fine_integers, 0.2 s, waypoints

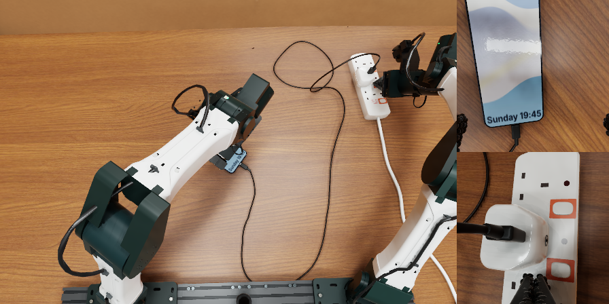R 526 -391 61, 52 28 -81, 17 -96 -23, 0. L 359 26 92, 25 4 -97, 76 -63 17, 98. Camera 66 33 789, 35 0 -94, -2 -100 0
52640,-39086,6136,-27479,-1358,-8110,0,35875,2611,9203,27425,13221,3824,9821

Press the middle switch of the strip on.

49750,-39503,10956,-27538,-1646,-8756,4000,35887,2597,9194,27488,13133,3874,9860
